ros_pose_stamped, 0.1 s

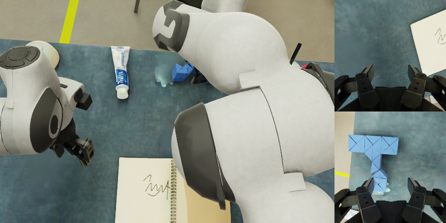R 591 -111 80, -3 19 -98, -97 -24 -1, 60. L 319 168 132, -21 -8 -97, -33 -93 15, 60. Camera 48 -63 1008, 41 2 -91, 4 -100 0
right_pose: {position: {x: 0.5910, y: -0.1111, z: 0.0799}, orientation: {x: -0.784, y: 0.614, z: 0.070, w: 0.064}}
right_gripper: {position: 0.0600}
left_pose: {position: {x: 0.3188, y: 0.1678, z: 0.1316}, orientation: {x: 0.978, y: -0.176, z: -0.096, w: 0.059}}
left_gripper: {position: 0.0602}

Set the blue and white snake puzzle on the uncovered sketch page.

right_pose: {position: {x: 0.6269, y: -0.1194, z: 0.0646}, orientation: {x: -0.782, y: 0.614, z: 0.085, w: 0.063}}
right_gripper: {position: 0.0604}
left_pose: {position: {x: 0.3187, y: 0.1676, z: 0.1315}, orientation: {x: 0.978, y: -0.175, z: -0.097, w: 0.060}}
left_gripper: {position: 0.0599}
